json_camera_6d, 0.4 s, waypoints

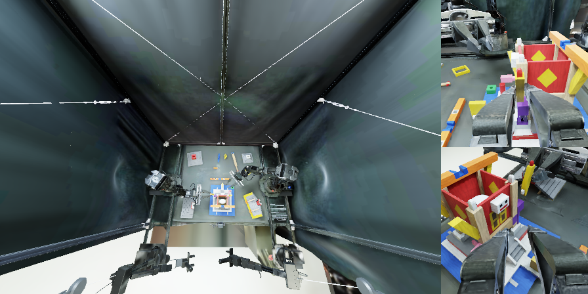R 61 322 1029, -77 63 -2, -61 -73 31, 19. L -81 383 1011, 100 1 0, -1 89 -45, 9. Camera 1234, 1 -43 -90
{"right": {"position": [0.061, 0.322, 1.029], "rotation": [-0.184, -0.256, -0.949, -0.606, -0.731, 0.315], "gripper": 0.019}, "left": {"position": [-0.081, 0.383, 1.011], "rotation": [0.006, -0.446, -0.895, -0.011, 0.895, -0.446], "gripper": 0.009}}

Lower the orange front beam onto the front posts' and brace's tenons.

{"right": {"position": [0.061, 0.319, 1.030], "rotation": [-0.190, -0.268, -0.944, -0.597, -0.732, 0.328], "gripper": 0.020}, "left": {"position": [-0.083, 0.389, 1.016], "rotation": [0.021, -0.434, -0.901, -0.026, 0.901, -0.434], "gripper": 0.000}}
